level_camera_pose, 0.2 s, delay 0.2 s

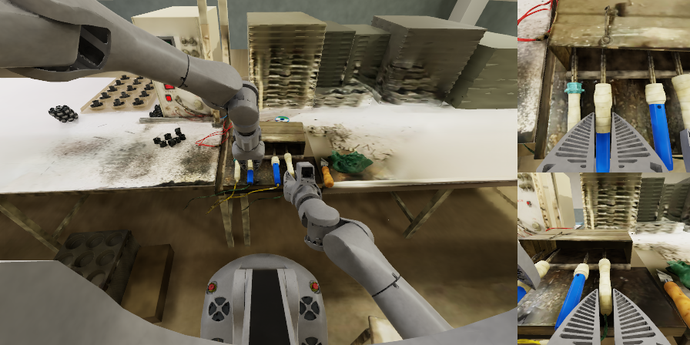R 122 521 574, -5 38 92, 100 0 5, 21. L -31 514 602, 1 93 38, 100 -1 -1, 26. Camera 544, 0 67 75, 100 0 0
R531630393495538592600500505021 L492629401501593538600499499026

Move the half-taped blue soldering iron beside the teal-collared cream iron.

R530631394495537593600500505036 L492630400501593537600500499041
